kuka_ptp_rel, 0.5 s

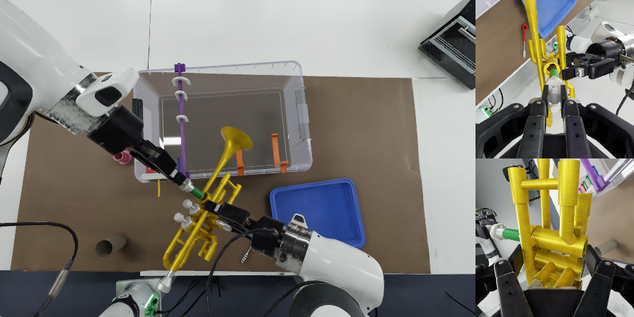R joints 5 -24 34 -134 104 144 6, 405 58 366, 32 89 -33, -42 -18 -89, 76. L joints 5 20 -26 -64 -40 63 -4, 479 123 443, -53 -56 -64, -21 -65 74, 16. Camera 460 4 891, 13 -1 -99, 1 -100 1

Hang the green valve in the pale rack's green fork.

R: PTP_REL {A1 -0.01, A2 0.08, A3 -0.01, A4 0.08, A5 0.07, A6 0.00, A7 0.07}
R: GRIP(36.2)
L: PTP_REL {A1 -0.05, A2 0.51, A3 -0.01, A4 0.93, A5 0.06, A6 -0.39, A7 -0.28}
L: GRIP(0.0)
